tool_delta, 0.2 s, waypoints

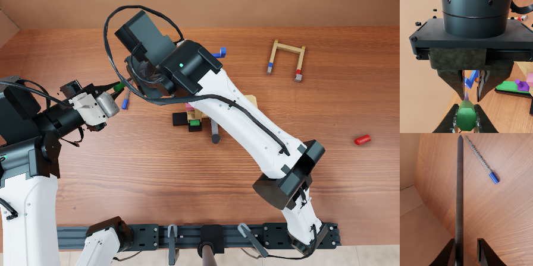R -143 514 310, -49 77 40, 42 61 -67, 20. L -178 467 253, 66 30 69, 42 62 -66, 14. Camera 787, 0 95 31, 100 0 0

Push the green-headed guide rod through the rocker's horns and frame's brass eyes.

R497503456504503495501 L487495503498500485486
